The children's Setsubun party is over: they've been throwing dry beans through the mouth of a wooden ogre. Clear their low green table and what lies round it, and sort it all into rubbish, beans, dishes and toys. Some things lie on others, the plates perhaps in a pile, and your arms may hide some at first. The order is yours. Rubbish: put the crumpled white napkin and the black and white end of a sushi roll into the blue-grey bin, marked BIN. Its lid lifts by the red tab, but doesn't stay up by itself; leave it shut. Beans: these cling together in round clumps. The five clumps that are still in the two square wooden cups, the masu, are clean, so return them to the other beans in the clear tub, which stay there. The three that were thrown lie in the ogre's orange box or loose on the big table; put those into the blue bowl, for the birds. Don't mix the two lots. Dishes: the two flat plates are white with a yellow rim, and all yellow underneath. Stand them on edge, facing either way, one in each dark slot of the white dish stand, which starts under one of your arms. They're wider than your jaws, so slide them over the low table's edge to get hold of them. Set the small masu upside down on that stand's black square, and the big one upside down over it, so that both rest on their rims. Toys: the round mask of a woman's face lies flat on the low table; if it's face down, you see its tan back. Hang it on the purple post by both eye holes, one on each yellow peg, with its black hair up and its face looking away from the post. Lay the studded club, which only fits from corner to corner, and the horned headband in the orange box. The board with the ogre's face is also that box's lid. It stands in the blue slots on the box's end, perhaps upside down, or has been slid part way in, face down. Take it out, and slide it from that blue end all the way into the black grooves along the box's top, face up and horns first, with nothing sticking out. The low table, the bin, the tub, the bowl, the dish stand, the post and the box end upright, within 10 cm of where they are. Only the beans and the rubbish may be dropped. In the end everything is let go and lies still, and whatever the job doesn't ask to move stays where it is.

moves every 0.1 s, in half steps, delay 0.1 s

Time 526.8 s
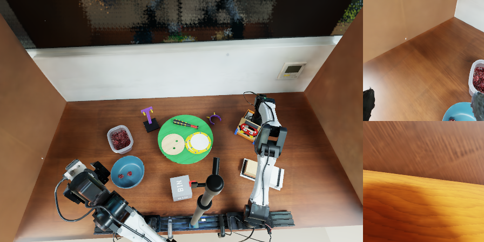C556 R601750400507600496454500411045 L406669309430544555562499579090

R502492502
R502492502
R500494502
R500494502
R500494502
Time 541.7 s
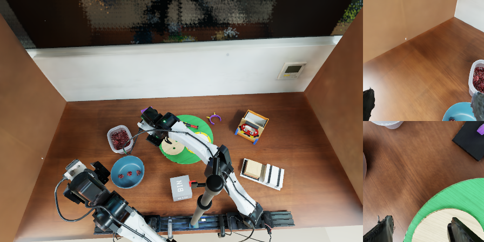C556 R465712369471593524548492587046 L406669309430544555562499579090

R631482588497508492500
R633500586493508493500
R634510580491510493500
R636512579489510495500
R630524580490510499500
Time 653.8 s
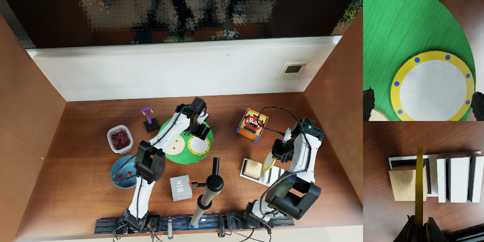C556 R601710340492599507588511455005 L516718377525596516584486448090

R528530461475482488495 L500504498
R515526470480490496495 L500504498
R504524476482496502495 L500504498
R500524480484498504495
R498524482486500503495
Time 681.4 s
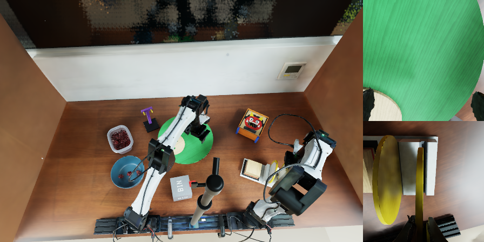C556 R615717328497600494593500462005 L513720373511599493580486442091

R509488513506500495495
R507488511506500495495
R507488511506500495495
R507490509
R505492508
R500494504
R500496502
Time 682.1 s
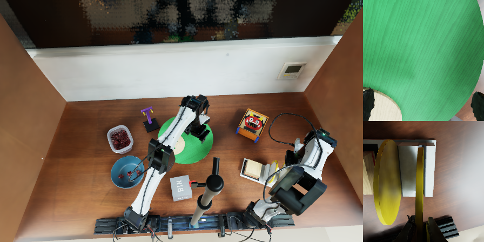C556 R616716329498600495593500462005 L513720373511599493580486442091

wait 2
R500504502498502502495
R500512502496502502495
R500516502
R498522496
R498526496
R497530494
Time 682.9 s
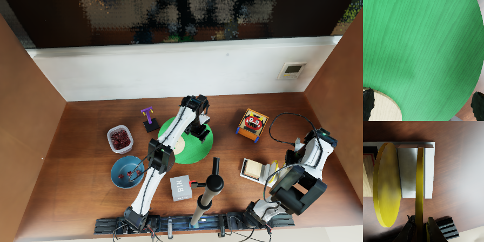C556 R617716330499600496592499461005 L513720373511599493580487442091

R497532494
R497532494496500502495
R497528494
R493526491494500505495
R491522489494500505495
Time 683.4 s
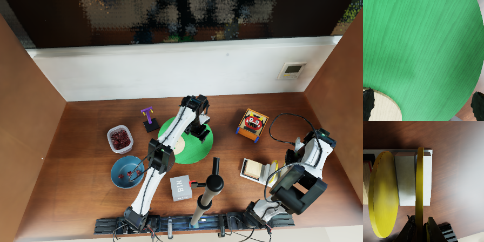C556 R618718331501600498592499461005 L513720373511599493580487442091

R491522489494500505495
R491522489494500505495
R491520489494500505495
R493518491494500505495
R493516491494500505495
R493516491494500505495
R493516491494500505495
R493516491494500505495
R491516491494500505495
R491516491494500505495
R493516491494500505495
R493516491494500505495
R493516491494500505495
R495506494496500502495
R500494498498500500495
R500488498
R500482498
R500480498498500502495
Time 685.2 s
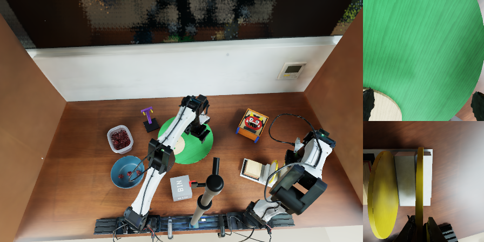C556 R618718331500600497592499461005 L513720373511599493580487442091

R500478498498500502495
R504480504
R507484507
R509484509
R509484509
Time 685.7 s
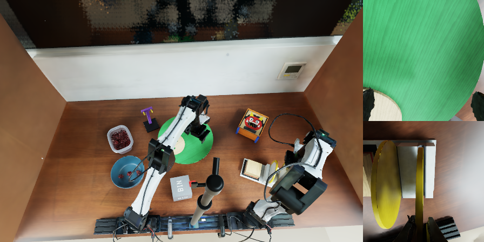C556 R616717329498600494592500461005 L513720373511599493580487442091

R509484509
R507490507
R502494504
hold
hold
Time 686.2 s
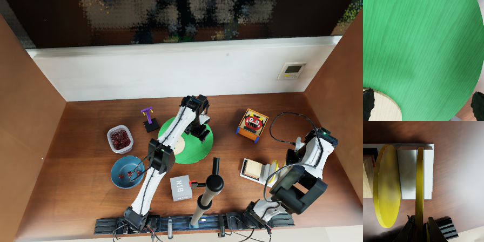C556 R617716330499600496592499461005 L513720373511599493580487442091

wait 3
R494504497
R487506491
R487516489498500502495
R487524487
R489528489
R491526491
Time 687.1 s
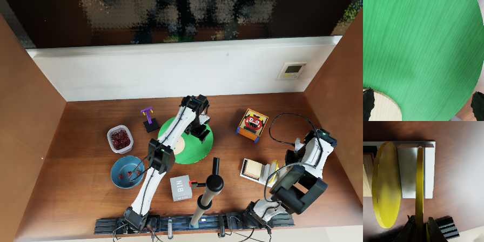C556 R616717330498600495592500461005 L513720373511599493580487442091

R493522495
R498518498502502498495
R498514496
R493514493
R493510491
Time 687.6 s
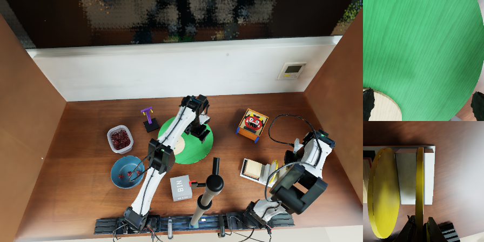C556 R617719330499600496592500461005 L513720373511599493580487442091

R493510491
R493510491
R493510491
R495504492
R498498496
hold
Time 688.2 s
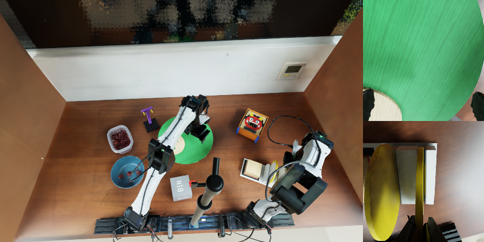C556 R616721329498600495592500461005 L513720373511599493580487442091

hold
hold
R496516496496500502495
R493530491494500505495
R496530496496500502495
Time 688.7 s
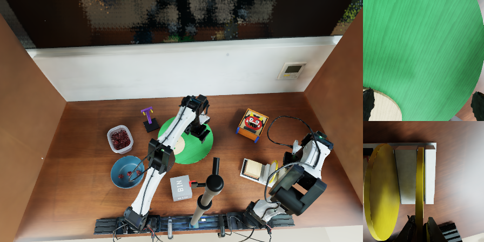C556 R616722329499600496592500460005 L513720373511599493580487442091

R502522504500498500495
R505514506
R502510504
R500508502
R500506502
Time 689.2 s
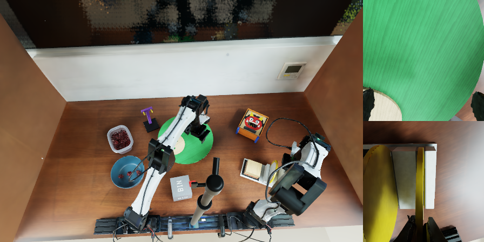C556 R616724329499600496592499460005 L513720373511599493580487442091

R500506502
R500506502
R500506502
R500506502
hold
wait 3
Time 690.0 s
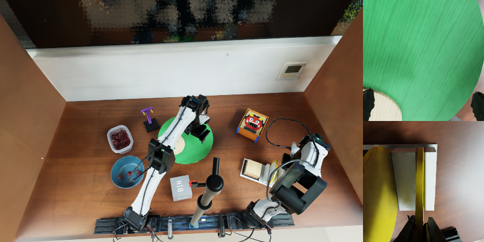C556 R616725329499600495592499461005 L513720373511599493580487442091

R500498500500500500519
R500498500500500500519
R500498500500500500514
hold
hold
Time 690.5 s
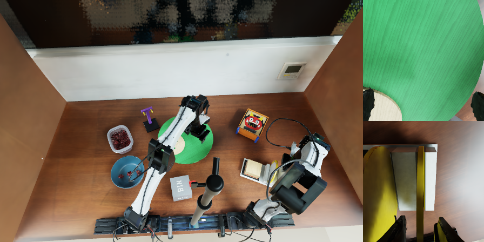C556 R616725329499600495592499461023 L513720373511599493580487442091

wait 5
R507472507506500497500 L468494505504490500500
R511444515509500493500 L437488510508480497500
R506428520514500495500 L402478509516466494500
R496426516518502496500 L385458513525456490500
R471442513521504506500 L381458499527454489500
R453454515523504514500 L384474485525452490500
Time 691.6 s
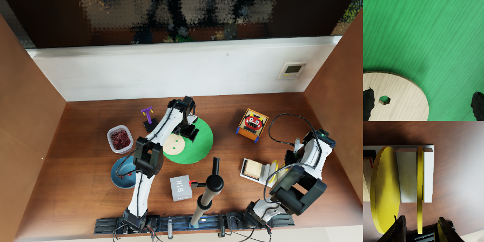C556 R616717330500600497592499461023 L498722375515599502589487455091

R419468534533504531500 L399494472517458492500
R395474552542506544500 L412502466514462495500
R360498566543508568500 L440500478514470495500
R334522570539508591500 L457496492516474494500
R322532573538506601500 L478490498512484495500
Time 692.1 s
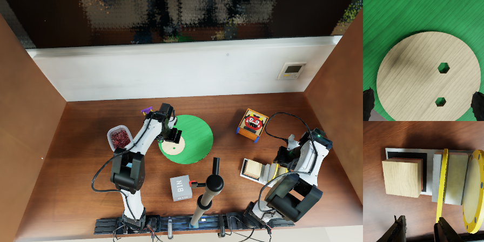C556 R600714337477596515589527464023 L480723372517597518596487477091

R320530575536506607500 L487488495508490497500
R321520565530502608500 L494486497506494497500
R324510553526500608500 L494484497506496497500
R345494537521498596500 L496484496506496497500
R364480523516496587500 L496484496506496497500
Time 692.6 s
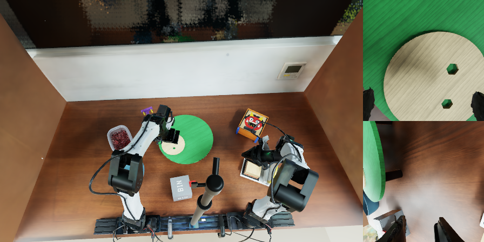C556 R568725350429564530560577479023 L478724372517596520597487481091

R397462520515496571500 L496486498506496497500
R423452517514494559500 L496492500
R457458508506498544500
R476470498499500530500
R487482495496502520500
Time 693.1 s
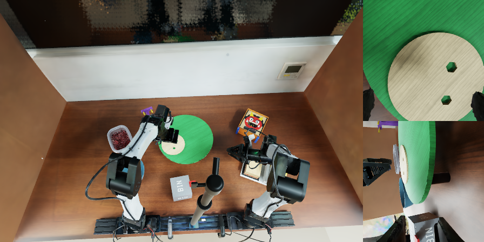C556 R552722355411535531534594492023 L477722372518596523597486482091

R491488495498502516500
R493492495497502514500
R493494493497502512500
R495494494497502508500
R498496498499502506500
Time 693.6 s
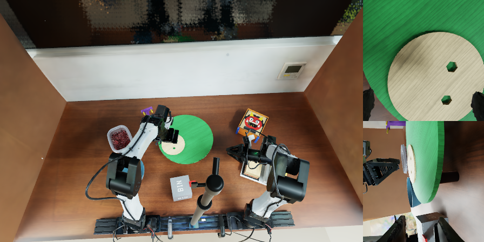C556 R550720354410530531528595491023 L477722372518596523597486482091

hold
hold
hold
hold
hold
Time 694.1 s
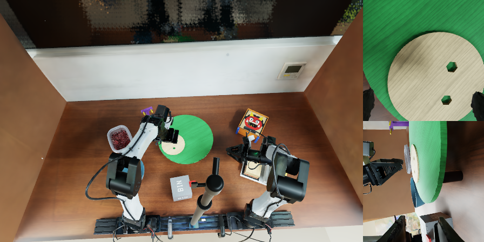C556 R550720354409527532526596490023 L477722372518596523597486482091

R500500500500500498540 L497526492494500503500
R500500500500500498540 L494552484490500503500
R500500500500500498540 L495558486492500503500
R500500500502500498527 L497552494494500503500
R500500500502500498515 L498540500
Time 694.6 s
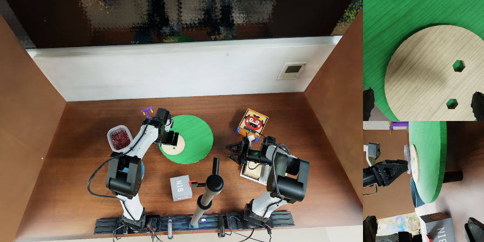C556 R550720354409527532526596490081 L477727371517596522597486482091

L498534500
L498528504498500502500
L501524508500500502500
L498522504
L498520500
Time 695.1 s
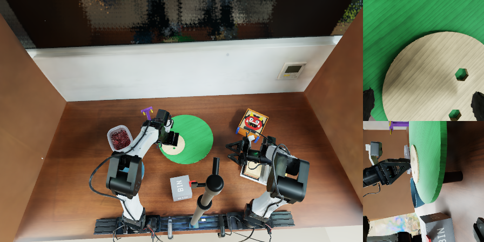C556 R550720354409528532526596490089 L478728372518595526597486482091

L498520496494500503500
L498520498494500503500
L498520496494500503500
L498520498494500503500
L498520498494500503500
L498514498
L500506498
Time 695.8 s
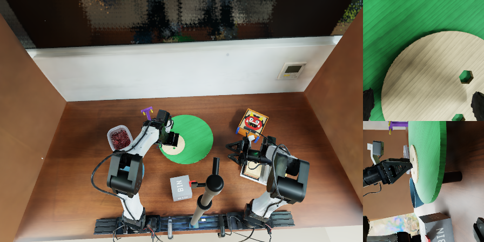C556 R550720354409528532526596490089 L477730372517595524598487482091

L500504500
L500504500
L500504500
L500506500
L500504500
L500504500
L500504500
L500504500
L500504500
L500498504
L501492508502500500500
L518494504500502500500
L536498499
L548498497
L560498494
L572496493
L576494493497502494500
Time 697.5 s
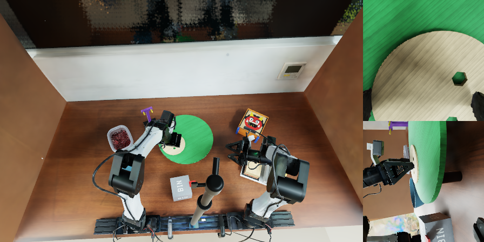C556 R550720354409528532526596490089 L481731372513596525598491483091

L576494493497502492500
L575494491497502492500
L575494489497502492500
L577494487497502490500
L575494487497502490500
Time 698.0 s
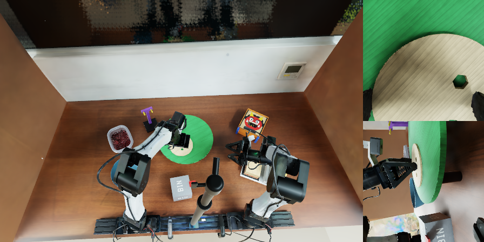C556 R550720354409528532526596490089 L491731371513596525598491482091

L577494487497502490500
L579494484497502490500
L579494484495502490500
L579494484495502490500
L577494485495500492500
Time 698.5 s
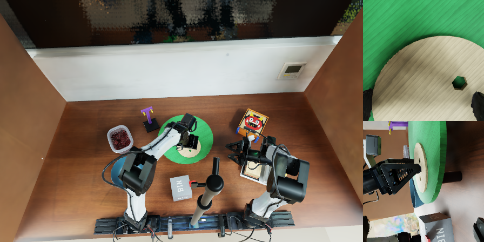C556 R550720354409528532526596490089 L501731369514596526598491482091

L570494479495500492500
L564492476495498492500
L548492479495498492500
L537492486495500492500
L527492489495502492500
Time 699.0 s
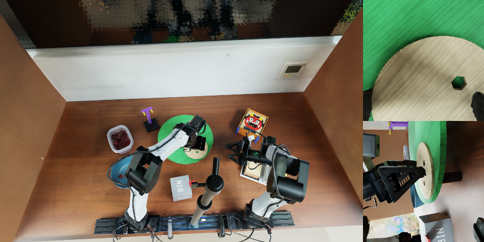C556 R550720354409528532526596490089 L509731367514596526598490483091

L525494492495502494500
L525494492495502494500
L525494492495502494500
L523494492497504494500
L515494493499504494500
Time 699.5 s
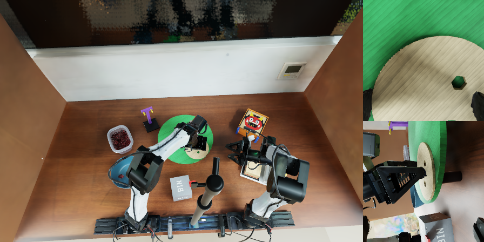C556 R550720354409528532526596490089 L511731367515596524598489484091

L508494497
L504496500
L504496500
L504496500
L504496500
L504496500
L504496500
L504496500
L504496500
hold
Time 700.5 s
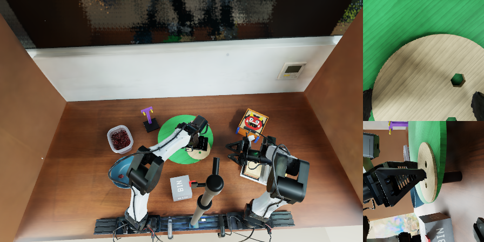C556 R550720354409528532526596490089 L513730366517596524598487483091

hold
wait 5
L490498497
L482500498500498502500
L494500499
L506502499500500504500
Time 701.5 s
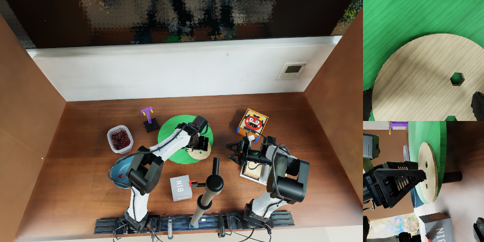C556 R550720354409528532526596490089 L513730366518595523597486482091

L516500498
L524500500
L524502504
L523508506501494506500
L514512503499492508500
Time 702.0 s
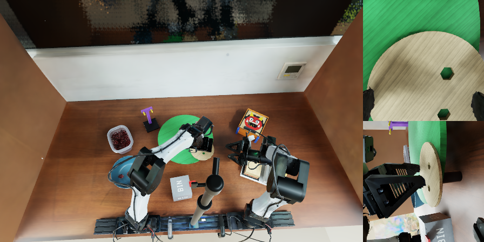C556 R550720354409528532526596490089 L519728364521595524596484479091

L510512501499490508500
L501510506499490508500
L493510511499490508500
L487512515501492508500
L485512515501492508500
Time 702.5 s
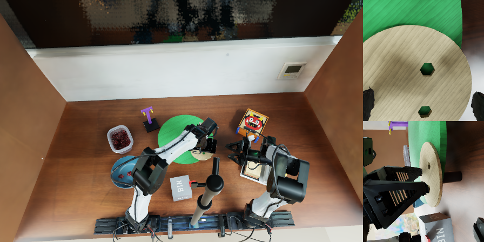C556 R550720354409528532526596490089 L523728362521595522596483479091

L485512515501492508500
L485512515501492508500
L485512513501494508500
L487510511501496508500
L489508507501498506500
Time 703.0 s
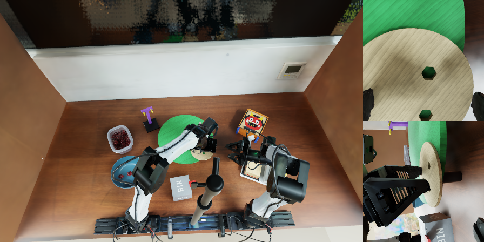C556 R550720354409528532526596490089 L523729363520595523597484481091

L492508503
L494508501
L494506501
L496506498
L496506498
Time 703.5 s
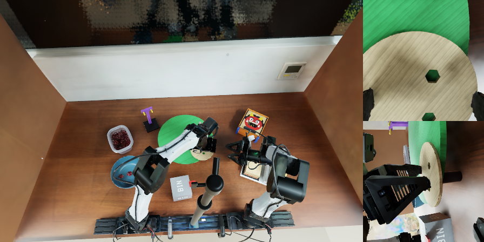C556 R550720354409528532526596490089 L523729363518595524597486482091

L496506498
L496506498
L496506498
L496506498
L496506498
L496506498
L496506498
L496506498
L496492498500498500500
L494480499
L472480499
L452478503500496500500
L448488501
L456496498498500500500
L477508492
L500500500500500500500
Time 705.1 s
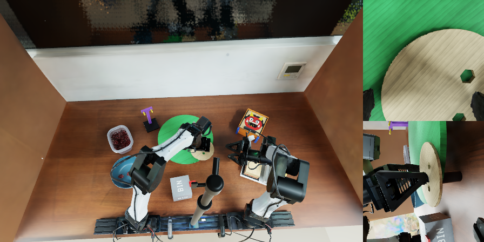C556 R550720354409528532526596490089 L515731364515596522598488485090

L500500500
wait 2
L498498498500502498500
L496498496502502496500
L510498501502504496500
L524498504504506496500
L532498501504506496500
